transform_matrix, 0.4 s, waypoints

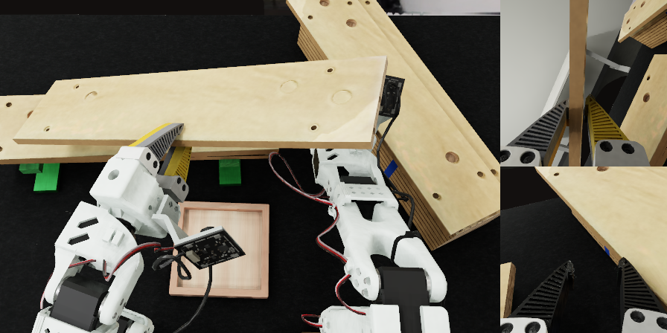R 293 -133 106, 91 -1 -42, -8 -99 -15, 26. L 181 49 210, 94 -32 -10, -22 -37 -90, 8. Camera -13 -6 573, 43 -3 -90, 0 -100 3
right matrix: 0.410 -0.084 0.908 0.293 -0.170 -0.985 -0.014 -0.133 0.896 -0.148 -0.418 0.106; gripper: 0.026
left matrix: -0.252 -0.224 0.941 0.181 -0.873 -0.366 -0.322 0.049 0.417 -0.903 -0.104 0.210; gripper: 0.008

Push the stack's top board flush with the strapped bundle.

right matrix: 0.408 -0.117 0.906 0.301 -0.184 -0.982 -0.044 -0.151 0.894 -0.149 -0.422 0.108; gripper: 0.025
left matrix: -0.516 -0.330 0.790 0.111 -0.720 -0.331 -0.609 0.021 0.463 -0.884 -0.067 0.230; gripper: 0.000
